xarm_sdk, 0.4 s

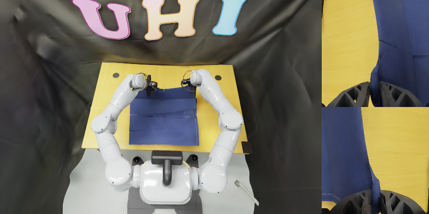R 651 -173 210, 42 8 -90, 91 4 42, 9. L 627 77 193, 37 -47 -80, -91 -1 -42, 10. Camera -94 22 1266, 47 1 -88, 3 -100 1
right.set_servo_cartesian([650.6, -172.9, 210.3, 154.9, -3.3, 93.9])
right.set_gripper_position(102)
left.set_servo_cartesian([626.5, 77.5, 192.5, -152.4, -25.2, -102.2])
left.set_gripper_position(104)

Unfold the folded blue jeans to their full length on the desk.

right.set_servo_cartesian([690.4, -174.0, 168.3, 150.6, -3.0, 93.4])
right.set_gripper_position(0)
left.set_servo_cartesian([662.7, 76.3, 153.2, -149.3, -24.1, -103.9])
left.set_gripper_position(0)
